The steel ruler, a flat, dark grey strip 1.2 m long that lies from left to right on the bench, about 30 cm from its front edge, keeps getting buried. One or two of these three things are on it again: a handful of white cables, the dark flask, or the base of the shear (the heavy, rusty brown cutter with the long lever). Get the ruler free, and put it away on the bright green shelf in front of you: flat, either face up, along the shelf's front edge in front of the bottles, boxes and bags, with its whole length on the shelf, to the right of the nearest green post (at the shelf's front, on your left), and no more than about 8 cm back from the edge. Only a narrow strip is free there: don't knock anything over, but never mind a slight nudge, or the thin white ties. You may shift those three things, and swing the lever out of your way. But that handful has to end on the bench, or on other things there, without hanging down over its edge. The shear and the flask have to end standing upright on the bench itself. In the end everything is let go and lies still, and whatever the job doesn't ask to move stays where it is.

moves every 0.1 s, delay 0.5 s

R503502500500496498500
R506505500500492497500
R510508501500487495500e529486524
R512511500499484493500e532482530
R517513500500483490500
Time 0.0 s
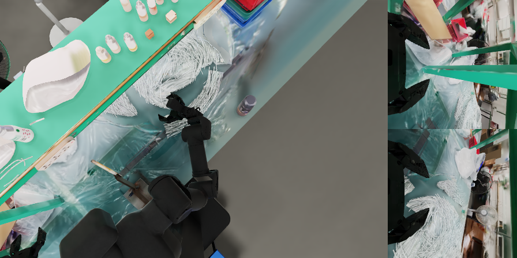C580 R452808339426558534540498592095e508766232 L296808183469557576593500537095e402768126

R515513500500483491500
R514512501499482492500
R514511502499482492500
R514510504500483492500
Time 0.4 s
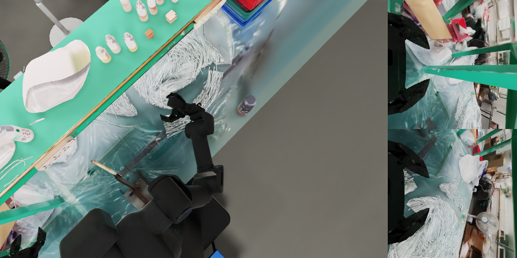C580 R453810339424561523527496596095e514763238 L296808183469557576593500537095e402768126

R514511503500483492500
R516511504501483491500
R517511505502484490500
R519512507503485489500
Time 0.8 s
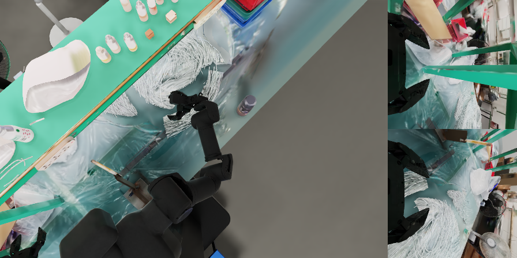C580 R460815338429570504500495600095e521757251 L296808183469557576593500537095e402768126

R520512507504486488500
R521512509505487487500
R522513509506488487500
R523513511508490487500
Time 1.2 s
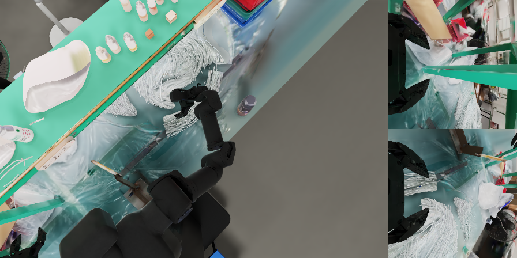C580 R466820338439578488475496597095e522750264 L296808183469557576593500537095e402768126

R524513511509491486500
R525513511510491486500
R524513510510492486500
R525514509510493485500
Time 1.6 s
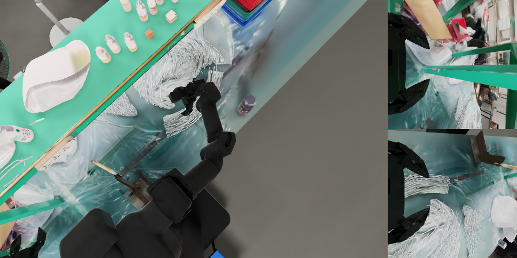C580 R474826341457589482455496589095e520745273 L296808183469557576593500537095e402768126

R525514509510492486500
R525514509510492486500
R526514509510493486500
R524514508510493486500
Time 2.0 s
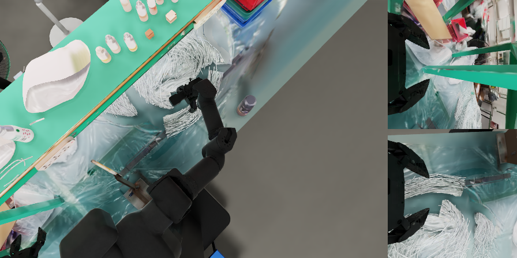C580 R484831346478597492443494582095e522742275 L296808183469557576593500537095e402768126

R522513507508494488500
R514510504505495492500
R512507504505496493500
R511507504505497493500
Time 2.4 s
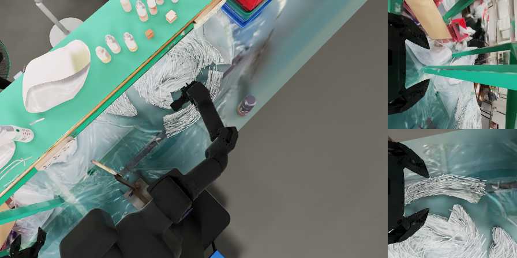C580 R495837352499600506434494575095e524741274 L296808183469557576593500537095e402768126

R509507502504497494500
R507506501503498496500
R506505501502498497500
R503504500
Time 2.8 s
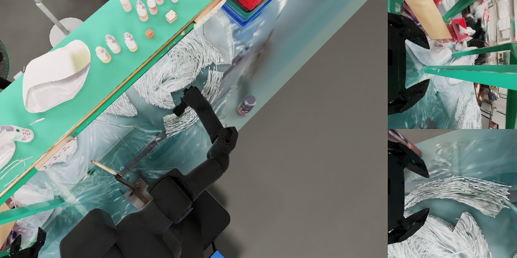C580 R502841355512598517428497569095e526741273 L296808183469557576593500537095e402768126

R504503500501499498500
R505503502502499497500
R505504502502498497500
R504504501502498498500
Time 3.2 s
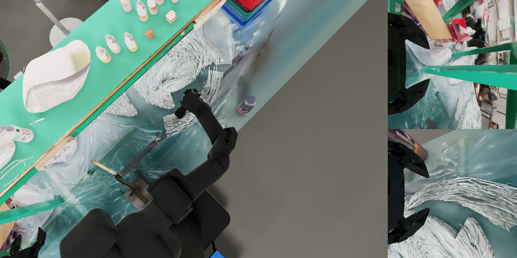C580 R507843357520595525425498566095e526741272 L296808183469557576593500537095e402768126

R503502500
R501502499
hold
hold
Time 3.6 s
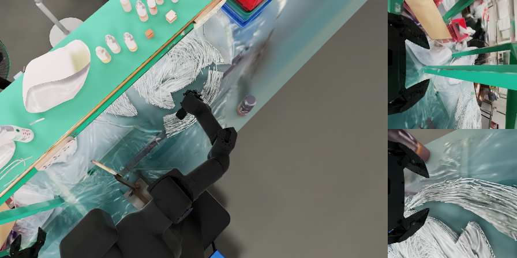C580 R509844358523593527423500564095e526742272 L296808183469557576593500537095e402768126

hold
hold
R503506505
R506511511
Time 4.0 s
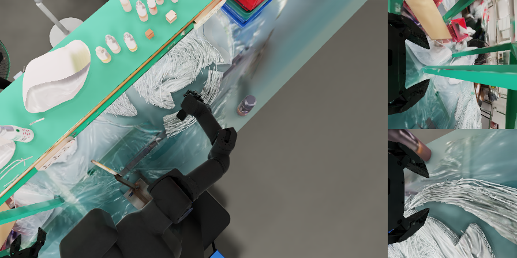C580 R510845358524593529423500563095e525742272 L296808183469557576593500537095e402768126

R503523508
R499532504
R496526498
R498522498
R501522499
R501519495
R503512494
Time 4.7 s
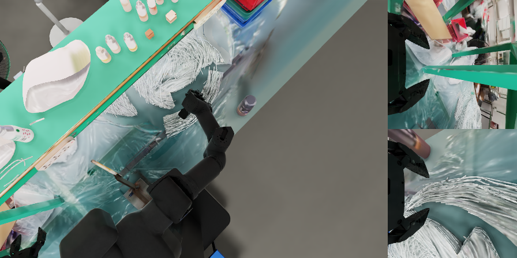C580 R512852361524592530423500563095e521744274 L296808183469557576593500537095e402768126

R508508493
R508506493
R507507494
R504508496
